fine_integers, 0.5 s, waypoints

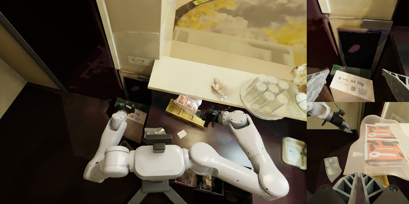R 285 -248 313, 43 73 -53, 88 -46 9, 1. L 450 201 134, 78 -10 -61, -14 -99 -2, 83. Camera -126 34 1279, 46 -2 -89, -4 -100 0
28499,-24781,31284,-20400,-13084,-11990,114,44984,20053,13426,27690,-2118,13615,8260

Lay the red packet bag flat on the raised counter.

41754,-27871,29076,-23318,-9202,-12888,0,44984,20053,13426,27690,-2118,13615,8260
